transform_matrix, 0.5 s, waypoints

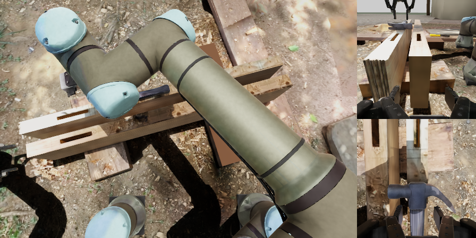R 390 237 261, 0 0 -100, 97 25 1, 52. L 211 590 176, 24 -89 -38, -96 -27 1, 71. Camera 168 47 858, 24 0 -97, -1 -100 0
right matrix: -0.253 0.967 0.005 0.390 0.967 0.253 0.004 0.237 0.003 0.006 -1.000 0.261; gripper: 0.052
left matrix: 0.105 -0.964 0.243 0.211 -0.363 -0.265 -0.893 0.590 0.926 0.005 -0.377 0.176; gripper: 0.071

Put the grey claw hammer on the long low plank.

right matrix: -0.254 0.967 0.005 0.390 0.967 0.254 0.004 0.237 0.003 0.006 -1.000 0.225; gripper: 0.012
left matrix: 0.105 -0.964 0.245 0.211 -0.361 -0.266 -0.894 0.590 0.927 0.005 -0.376 0.176; gripper: 0.072
